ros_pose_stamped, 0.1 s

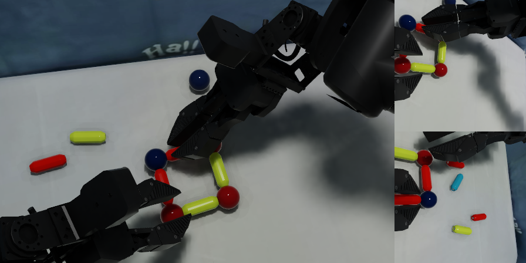R 444 -24 38, -15 69 -71, 98 4 -18, 18. L 347 11 67, 23 -66 -71, -97 -17 -16, 30. Camera 147 34 761, 39 -11 -91, -27 -96 0
right_pose: {position: {x: 0.4437, y: -0.0243, z: 0.0377}, orientation: {x: -0.664, y: -0.642, z: -0.201, w: 0.327}}
right_gripper: {position: 0.0176}
left_pose: {position: {x: 0.3472, y: 0.0111, z: 0.0669}, orientation: {x: 0.690, y: -0.616, z: 0.334, w: 0.183}}
left_gripper: {position: 0.0295}

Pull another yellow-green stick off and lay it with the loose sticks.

right_pose: {position: {x: 0.4462, y: -0.0190, z: 0.0394}, orientation: {x: -0.652, y: -0.654, z: -0.195, w: 0.330}}
right_gripper: {position: 0.0000}
left_pose: {position: {x: 0.3496, y: 0.0038, z: 0.0671}, orientation: {x: 0.686, y: -0.619, z: 0.330, w: 0.195}}
left_gripper: {position: 0.0298}
